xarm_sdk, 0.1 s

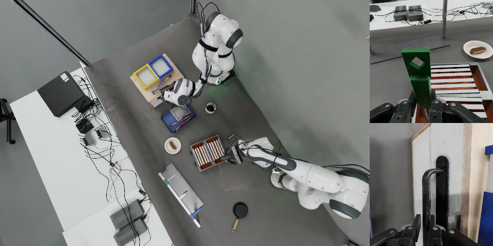R 437 -515 157, 6 -52 -85, 12 -84 52, 15. L 343 124 198, 78 -9 -62, -13 -99 -2, 20. Camera 563 -58 1479, -8 -15 -99, -86 50 0
right.set_servo_cartesian([436.7, -515.1, 157.1, 148.4, 0.6, 8.0])
right.set_gripper_position(148)
left.set_servo_cartesian([342.7, 123.6, 198.2, -177.9, -51.6, -9.3])
left.set_gripper_position(203)

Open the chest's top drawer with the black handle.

right.set_servo_cartesian([436.1, -518.1, 158.1, 148.4, 0.6, 8.0])
right.set_gripper_position(1)
left.set_servo_cartesian([343.1, 122.3, 179.7, -177.9, -51.3, -9.1])
left.set_gripper_position(0)
